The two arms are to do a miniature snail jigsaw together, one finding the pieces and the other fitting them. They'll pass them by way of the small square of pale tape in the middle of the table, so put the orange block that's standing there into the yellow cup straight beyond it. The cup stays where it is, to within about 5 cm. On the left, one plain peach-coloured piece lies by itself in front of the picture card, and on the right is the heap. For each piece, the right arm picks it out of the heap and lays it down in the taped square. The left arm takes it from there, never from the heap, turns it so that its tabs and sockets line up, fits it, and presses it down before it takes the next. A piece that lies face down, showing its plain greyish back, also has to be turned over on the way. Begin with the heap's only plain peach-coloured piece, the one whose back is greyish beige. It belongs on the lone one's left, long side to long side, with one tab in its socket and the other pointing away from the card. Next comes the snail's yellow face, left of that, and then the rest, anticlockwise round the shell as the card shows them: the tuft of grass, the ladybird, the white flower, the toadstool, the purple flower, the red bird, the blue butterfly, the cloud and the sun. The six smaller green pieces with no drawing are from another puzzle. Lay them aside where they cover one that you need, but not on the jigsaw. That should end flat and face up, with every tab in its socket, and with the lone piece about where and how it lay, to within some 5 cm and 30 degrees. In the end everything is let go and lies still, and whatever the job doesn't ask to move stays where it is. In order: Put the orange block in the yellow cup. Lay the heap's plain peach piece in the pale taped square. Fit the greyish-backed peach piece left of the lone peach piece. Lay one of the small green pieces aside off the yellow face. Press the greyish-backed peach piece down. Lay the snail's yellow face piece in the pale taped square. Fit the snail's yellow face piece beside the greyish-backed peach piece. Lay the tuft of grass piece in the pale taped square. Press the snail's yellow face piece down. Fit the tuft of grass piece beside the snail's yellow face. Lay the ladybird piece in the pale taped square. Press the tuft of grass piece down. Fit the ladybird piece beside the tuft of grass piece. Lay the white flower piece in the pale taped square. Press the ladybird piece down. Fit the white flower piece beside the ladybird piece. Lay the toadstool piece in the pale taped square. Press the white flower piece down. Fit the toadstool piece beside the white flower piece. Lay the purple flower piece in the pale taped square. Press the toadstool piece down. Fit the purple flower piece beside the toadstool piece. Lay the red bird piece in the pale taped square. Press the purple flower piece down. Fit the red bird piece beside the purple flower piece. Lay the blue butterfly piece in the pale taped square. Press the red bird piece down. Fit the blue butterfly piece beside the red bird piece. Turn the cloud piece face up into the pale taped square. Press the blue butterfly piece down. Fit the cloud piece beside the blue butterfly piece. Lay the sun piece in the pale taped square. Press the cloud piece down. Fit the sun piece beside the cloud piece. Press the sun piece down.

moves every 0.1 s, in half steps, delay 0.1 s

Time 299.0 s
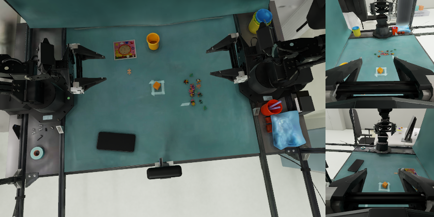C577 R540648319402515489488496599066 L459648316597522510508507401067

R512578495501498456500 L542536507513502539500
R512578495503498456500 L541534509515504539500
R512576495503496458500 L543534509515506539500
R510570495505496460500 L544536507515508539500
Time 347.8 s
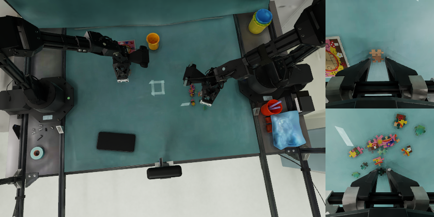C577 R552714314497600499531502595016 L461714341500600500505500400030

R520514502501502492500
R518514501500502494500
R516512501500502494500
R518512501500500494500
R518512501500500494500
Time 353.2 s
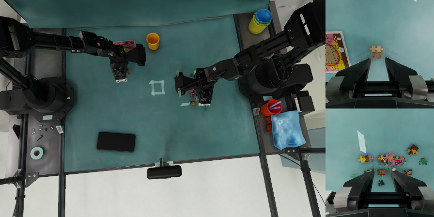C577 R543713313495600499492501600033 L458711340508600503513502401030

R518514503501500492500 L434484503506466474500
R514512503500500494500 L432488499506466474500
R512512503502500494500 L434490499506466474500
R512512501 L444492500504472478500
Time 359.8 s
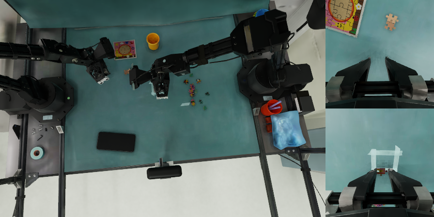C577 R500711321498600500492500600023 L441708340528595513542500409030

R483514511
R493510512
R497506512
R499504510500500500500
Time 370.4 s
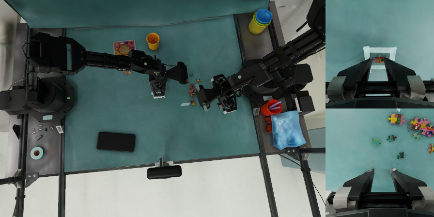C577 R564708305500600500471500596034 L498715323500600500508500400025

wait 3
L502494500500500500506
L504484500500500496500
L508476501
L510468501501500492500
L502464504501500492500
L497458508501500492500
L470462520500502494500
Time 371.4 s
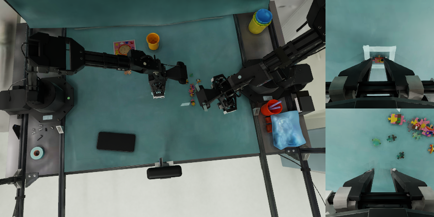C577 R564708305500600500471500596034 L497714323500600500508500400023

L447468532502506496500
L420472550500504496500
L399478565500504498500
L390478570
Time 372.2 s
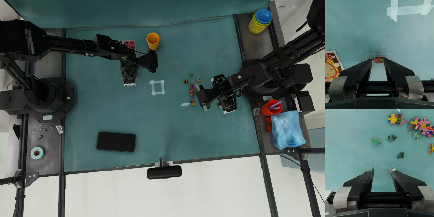C577 R564708305500600500471500596034 L467711337499600500501500400023

L439504537500492498500
L466512522500494500500
L485512511
L495506508
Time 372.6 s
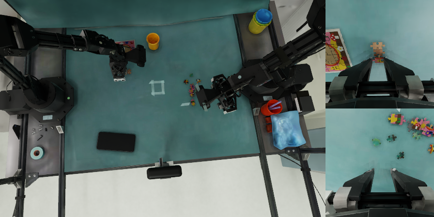C577 R564708305500600500471500596034 L458713342499600500504500400023

L494504506
L494504506
L494504506
L494502506
L494502506
L494502506
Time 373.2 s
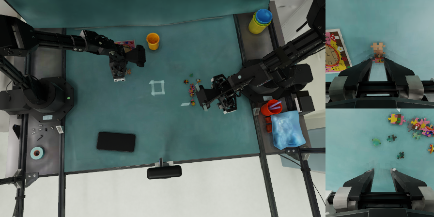C577 R564708305500600500471500596034 L457714342500600500504500400023

L498502504
L496502502
hold
hold
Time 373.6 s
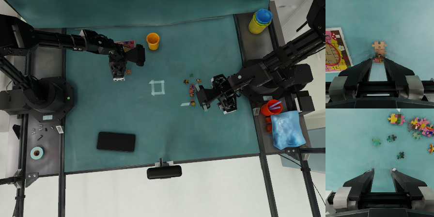C577 R564708305500600500471500596034 L457714343500600500505500400023

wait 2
R480500498 L500502498
R460502497 L500504496
R422500494 L500504496
R396498492 L502502496
R392498492
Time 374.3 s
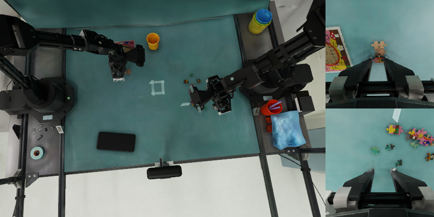C577 R557710304501600500471500596034 L457714342499600500505500400023

R398498490
R418498494 L504500498
R436498497
R458502497
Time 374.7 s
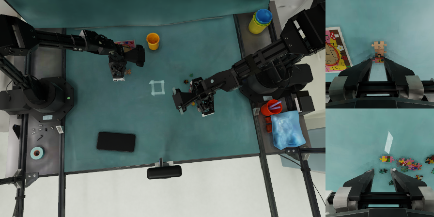C577 R542711303502600500471500596034 L457714342500600500505500400023

R472504498
R480500498
R480494498
R482490499
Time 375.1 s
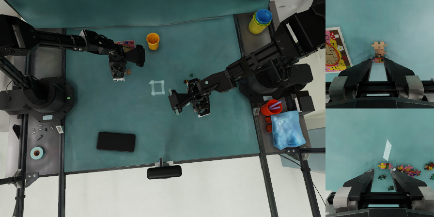C577 R540713303502600500471500596034 L457714342500600500505500400023

R484490499
R484490501
R484490501
R488492499
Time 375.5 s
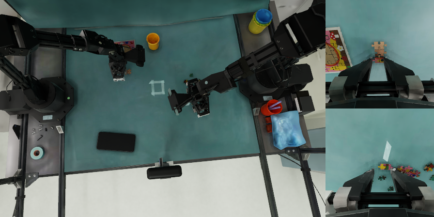C577 R539712303502600500471500596034 L457714342500600500505500400023

R490492499
R496496500
R496496498
hold
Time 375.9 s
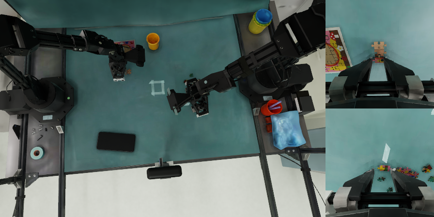C577 R538712302500600500471500596034 L457714342500600500505500400023

hold
R500506502 L500500500500498500514
R498512502 L502500500500500498505
R500516502
R504522502
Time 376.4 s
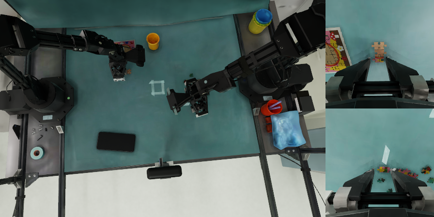C577 R537712302498600499471500596034 L457714342500600500505500400030

R508520503
R512516503
R512512503
R512512503
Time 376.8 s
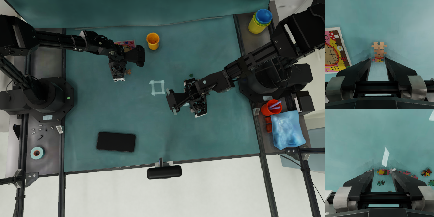C577 R536713302497600499471500596034 L457715342500600500505500400029

R512512503
R514512503
R510510503
R510508503
R506504500
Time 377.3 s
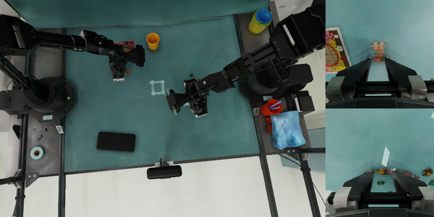C577 R537714302499600499471500596034 L457715342500600500505500400029

R504504502
hold
hold
hold
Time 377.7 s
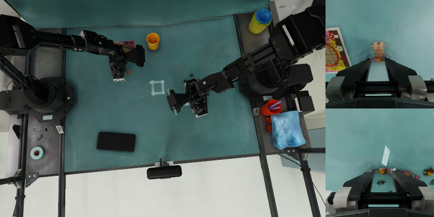C577 R537715303500600500471500596034 L457715342500600500505500400029

hold
R502500500500502500485
R498498498500500500485
R500500498500500500492
hold
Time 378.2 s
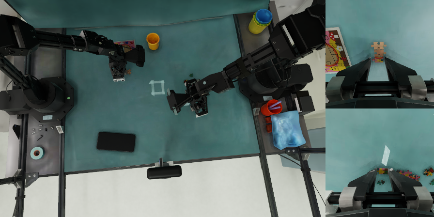C577 R538715303500600500471500596023 L457715342500600500505500400029

hold
hold
R498492500500500500507 L500496500500500500478
R498486500 L500494502500500500478
R498474500 L500496502500500500489
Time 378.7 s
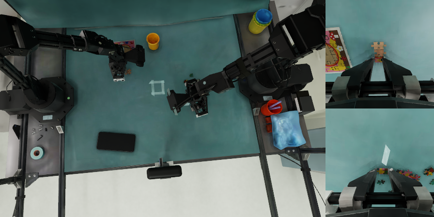C577 R538715303501600500471500596023 L457714342500600500505500400011

R492462497 L502496500
R488458495
R488458495498500506500
R488468497498500506500 L498506500
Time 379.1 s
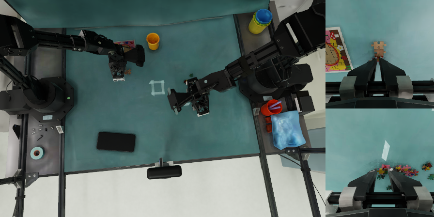C577 R539711303503600501471500596023 L457714342500600500505500400004

R488478497498500506500 L496512498498500504500
R486484497 L496512498
R488486497 L494512498
R486484497 L496510498
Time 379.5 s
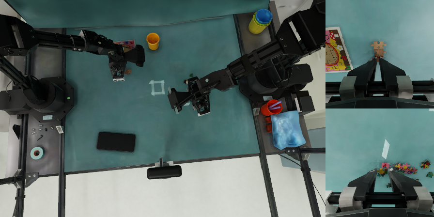C577 R539710303502600500471500596023 L457714342500600500505500400004

R486486497 L496510500
R490490497 L496510498
R494494500 L496510500
L498508500
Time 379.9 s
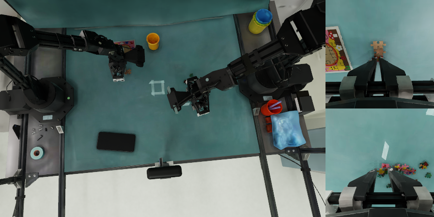C577 R538708303501600500471501596023 L456715342499600500505500400004

L502506500
L500506500
L500506500
L500506500
L498506500
L500506500
L500506500
L500506500
L500506500
L500506500
L500506500
L500506500
L498506500
L500506500
L500506500
L500506500
L500506500
L498506500
L500506500
L500506500
R488502505500484500500 L502498502502500498500
R475502512502466500500 L506490502502500496500
R460504521502446500500 L510482505504500494500
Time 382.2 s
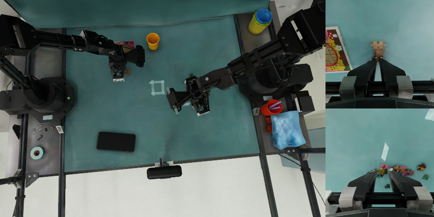C577 R536707303499600499464500593023 L456715342499600499505499400004

R452508526502432498500 L512474507505500490500
R446510530500424498500 L506472504505496488527
R443510532502422498500 L496476502505492488527
R444512530502420498500 L476482498505482484516
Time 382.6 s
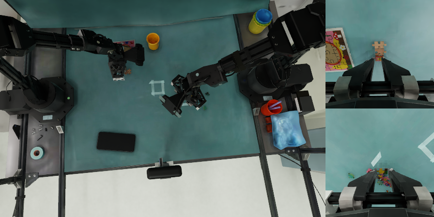C577 R528707308499600500427499568023 L457712342503600501505501400021

R444512530502418498500 L462484497506474480500
R444512530502418498500 L458484499508468477500
R446510530502420498500 L452486498506468476500
R446510530502420498500 L454488497506468474500
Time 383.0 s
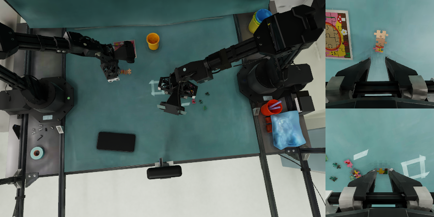C577 R517708313498600500402498520023 L451710341513599505520503402030

R446510530502418498500 L452490498506466474500
R446510528500420498500 L458492497504470478500
R446510528502422498500 L462494497503476482500
R454510525502432498500 L476496500501484490500
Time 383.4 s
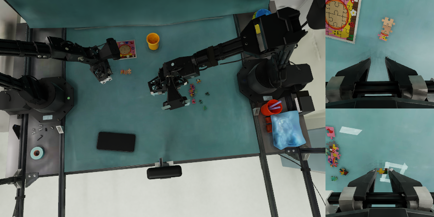C577 R507709318497600500406497466023 L444708341525596511537501407030

R462510521502442498500 L488498501500492494500
R469512516500460498500 L496500502
R473512514500474498500 L496502502
R483518509500488498500 L494502502
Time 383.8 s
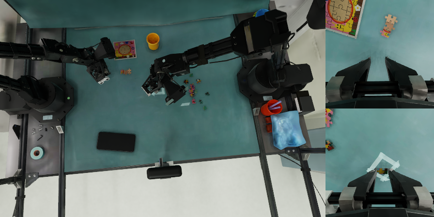C577 R499710322497600500423498436023 L442708340528595513541500409030

R490520505 L496500502
R498520502 L498500502
R502514500500500496500
R502512500
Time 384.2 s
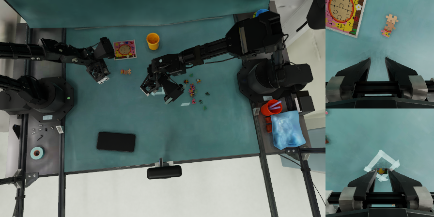C577 R498712323497600500425498434023 L441708341528595513542500409030

R504512500
R504512500500502496500
R504512500
R506514498498500494500
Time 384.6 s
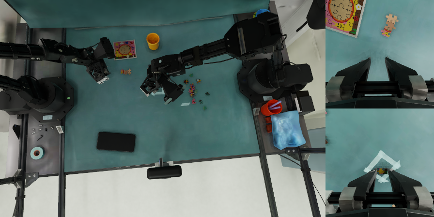C577 R498713323498600501425499434023 L441708341528595513542500409030

R506512500
R506510500
R504506500
R504506498
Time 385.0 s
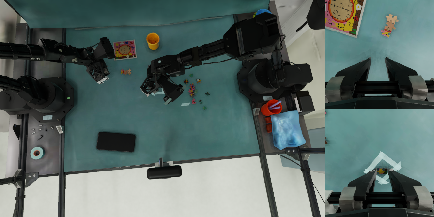C577 R498714323499600500425499433023 L441708341528595513542500409030

R504506500
R504504500
R502504500
hold
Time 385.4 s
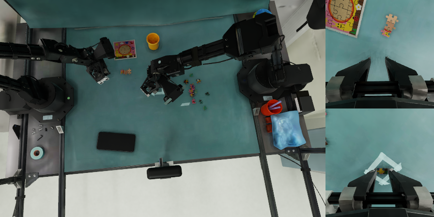C577 R498715323500600500425500434023 L441708341528595513542500409030

hold
hold
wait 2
R500500500500500500514
R500500500500500500508
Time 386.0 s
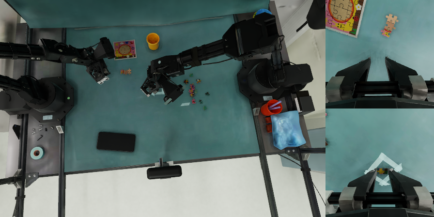C577 R499715322500600500425500434025 L441708341528595513542500409030

hold
hold
hold
hold
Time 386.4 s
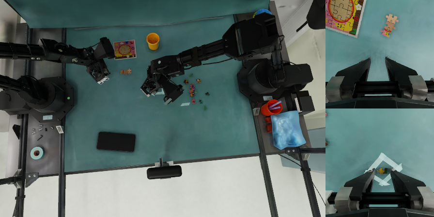C577 R499715323500600500425500434031 L441708341528595513542500409030

hold
R498492500502500502500
R494484500500502504500
R492476499500500506500
R490468499499500508500
R496462500499508508500
R504464502500514506500
R522474504500534504500
R540482507500552502500
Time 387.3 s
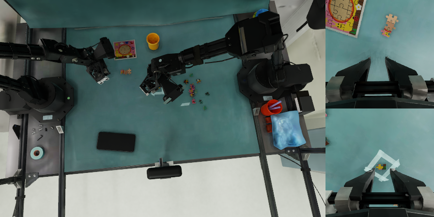C577 R498712323498600500421498438031 L441708341528595513542500409030

R556488508498570502500
R563488511498580502500
R567490511498586502500
R569492511498588500500
